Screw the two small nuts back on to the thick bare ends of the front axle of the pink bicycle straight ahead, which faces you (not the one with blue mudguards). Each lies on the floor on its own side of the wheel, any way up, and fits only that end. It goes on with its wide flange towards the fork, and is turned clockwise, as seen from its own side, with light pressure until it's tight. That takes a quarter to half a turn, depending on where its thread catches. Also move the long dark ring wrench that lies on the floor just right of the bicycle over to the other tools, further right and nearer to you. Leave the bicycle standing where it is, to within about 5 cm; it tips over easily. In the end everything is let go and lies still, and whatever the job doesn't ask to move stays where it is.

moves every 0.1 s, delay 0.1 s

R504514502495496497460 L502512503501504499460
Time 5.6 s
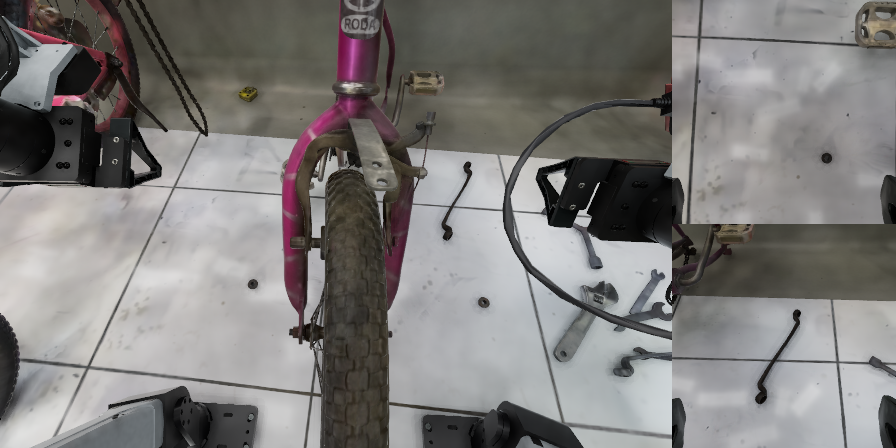C560 R569566302502555583600503495098 L433567306503589546600498496098

R508529503491492494460 L503525506501509498460
R513550502485485491466 L507543507503516496466
R515567502481479489485 L510551504506521494485
R513573497481472490493 L514557497508524493493
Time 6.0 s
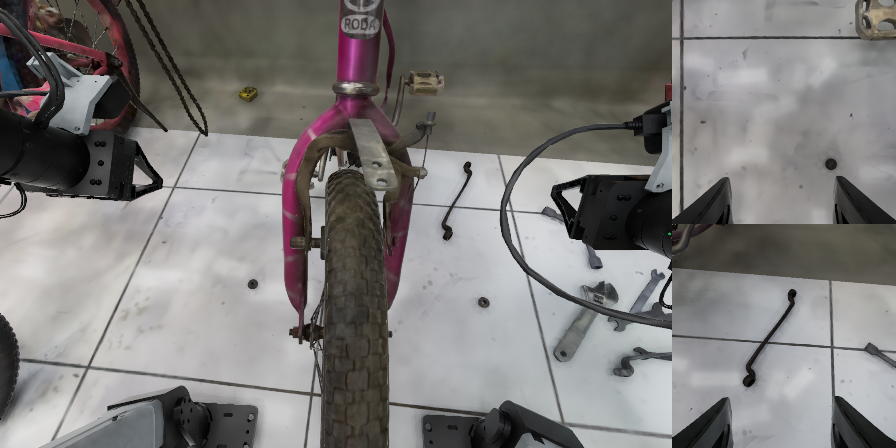C560 R573577302500564576600498501047 L433579310509589545599496487048

R510572491483467492500 L517558493509526493500
R505569484488464495500 L520557488511527493500
R501564481493461498500 L521556484513526493500
R494561475499460502500 L524553479515525493500
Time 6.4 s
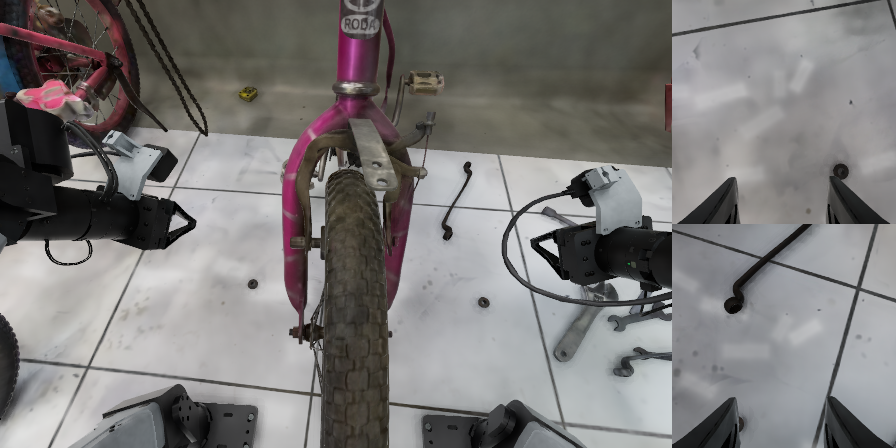C560 R578604298485581556596499527044 L437602308525585547594492466044

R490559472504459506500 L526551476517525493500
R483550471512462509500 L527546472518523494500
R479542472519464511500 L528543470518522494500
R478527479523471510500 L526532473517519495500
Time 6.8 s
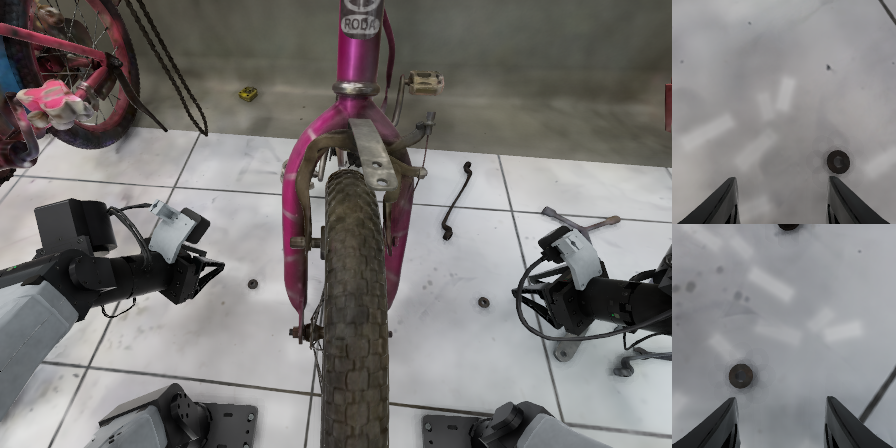C560 R577625287460581544582510557044 L443623299539577550584493446044

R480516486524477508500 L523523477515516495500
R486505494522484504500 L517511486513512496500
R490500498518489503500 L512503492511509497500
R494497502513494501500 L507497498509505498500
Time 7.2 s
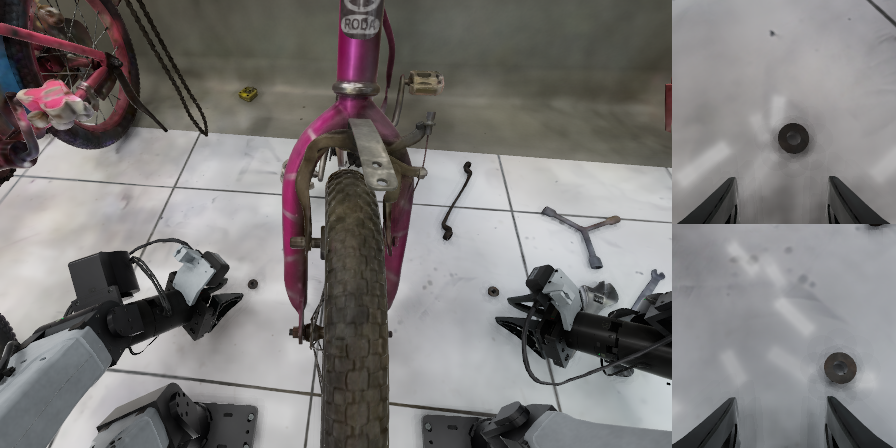C560 R571633281443569545567507574044 L449633291549570552575496434044

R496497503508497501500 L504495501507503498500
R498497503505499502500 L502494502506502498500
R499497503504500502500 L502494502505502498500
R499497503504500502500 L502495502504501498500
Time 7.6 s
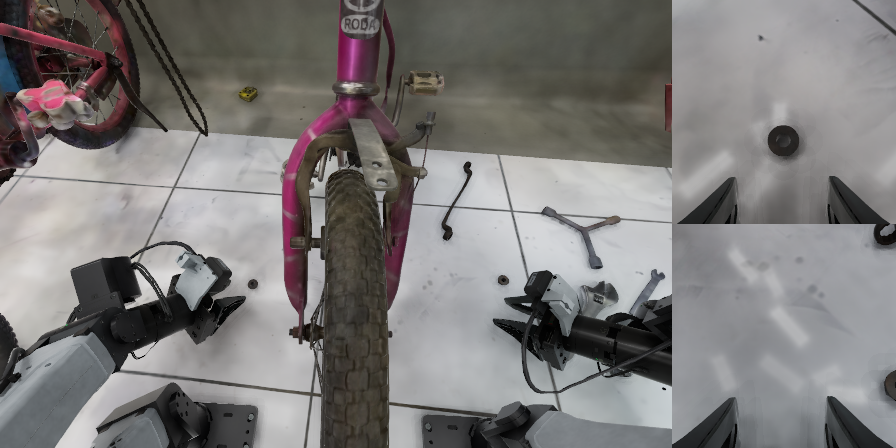C560 R570633280442566547564502577044 L450634290551568553573498432044

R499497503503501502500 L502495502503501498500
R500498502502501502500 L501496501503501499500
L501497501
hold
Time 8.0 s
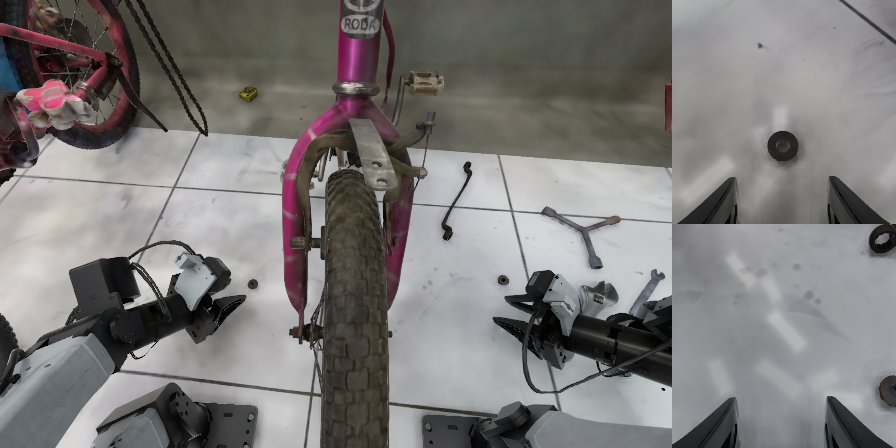C560 R570632281441564549564501577044 L451633291552566554573499431044

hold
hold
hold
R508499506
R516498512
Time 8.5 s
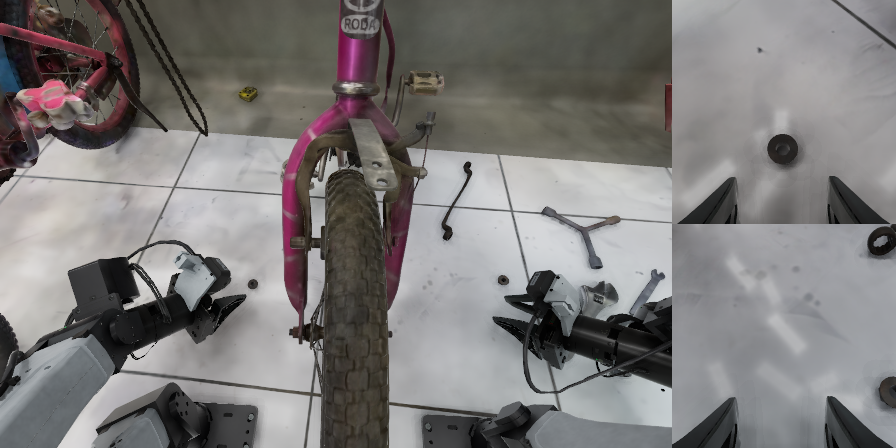C560 R570632281440564549564501577044 L451632291553565554572499431044

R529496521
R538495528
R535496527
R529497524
